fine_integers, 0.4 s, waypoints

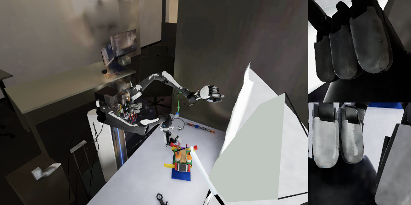R 411 158 80, 90 -39 -19, 24 10 96, 29, tips 33 102 75, 35 47 79, 22 77 10, 38 76 -3, 52 74 -17. L 602 408 434, 93 -7 -36, 28 -49 83, 41, tips 32 -102 76, 33 -34 78, 21 -71 12, 35 -70 -1, 51 -70 -13. Camera 782 -809 1092, -45 72 -53, 85 53 0
41105,15784,8042,14102,11400,7010,2925,3260,10206,7544,3540,4685,7940,2228,7732,969,3823,7569,-315,5178,7407,-1740,60247,40763,43371,19060,10551,12501,4133,3180,-10169,7555,3284,-3430,7800,2123,-7090,1165,3548,-6993,-71,5112,-6957,-1263

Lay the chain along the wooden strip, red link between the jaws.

41094,15802,8036,14106,11388,7029,3488,3264,10154,7534,3541,4737,7924,2233,7733,977,3827,7570,-309,5179,7407,-1739,60452,46721,38556,15368,14752,9294,3861,3179,-10176,7557,3283,-3423,7802,2126,-7090,1169,3555,-6993,-61,5112,-6957,-1263
